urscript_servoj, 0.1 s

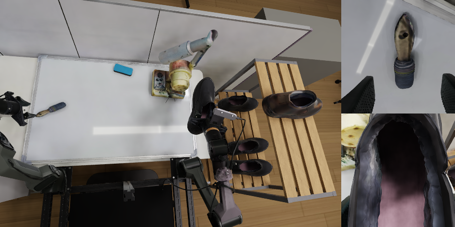R joints 9 38 -49 -20 61 28, 203 -348 328, 70 -19 -69, -29 -96 -3, 74. L joints 35 104 -64 -26 58 -68, 310 423 106, 18 -34 -92, 89 45 1, 55. Camera 2 7 1057, 27 -25 -93, -9 -97 24
servoj([0.1655, 0.6662, -0.8630, -0.3474, 1.0657, 0.4964]) # right
rq_move(68) # right
servoj([0.6181, 1.8238, -1.1120, -0.4476, 1.0169, -1.1784]) # left
rq_move(116) # left

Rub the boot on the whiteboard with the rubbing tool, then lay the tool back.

servoj([-0.0223, 0.7630, -0.8606, -0.4696, 1.0532, 0.7045]) # right
rq_move(171) # right
